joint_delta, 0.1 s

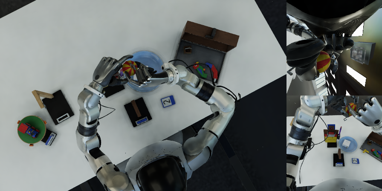R joints -46 -64 44 -8 -74 10 -46, 341 -55 327, 84 53 -8, 37 -69 -62, 49, tips -9 -60 139, -10 -123 136, 5 -76 88, 19 -80 86, 30 -85 75. L joints -60 24 -16 4 5 15 -45, 344 -39 324, -20 -79 -58, 78 -49 40, 65, tips -9 59 138, -10 140 133, 7 79 84, 22 81 85, 36 82 77. Camera 183 -22 1339, 6 -3 -100, -40 -92 0

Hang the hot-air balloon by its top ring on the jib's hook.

R500500500500500499500452t500500500i500500500m500500500l500500500 L502499497499499498497495t500500500i500500500l500500500
